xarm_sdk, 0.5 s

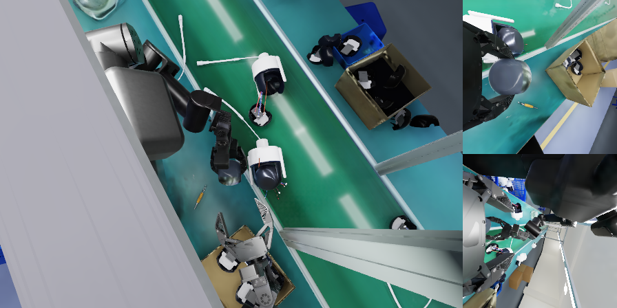R 210 -161 442, -6 99 -12, 97 8 23, 103. L 228 -32 158, -3 -50 -87, -95 28 -12, 87. Camera 183 -213 1206, 6 23 -97, 97 -26 0
right.set_servo_cartesian([210.2, -160.6, 442.2, 116.5, -74.9, 157.7])
right.set_gripper_position(850)
left.set_servo_cartesian([227.8, -32.4, 157.6, -171.9, -29.0, -110.2])
left.set_gripper_position(715)

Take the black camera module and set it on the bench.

right.set_servo_cartesian([210.2, -160.5, 442.2, 116.4, -74.9, 157.8])
right.set_gripper_position(847)
left.set_servo_cartesian([220.6, -28.6, 102.0, -175.5, -16.7, -110.0])
left.set_gripper_position(378)
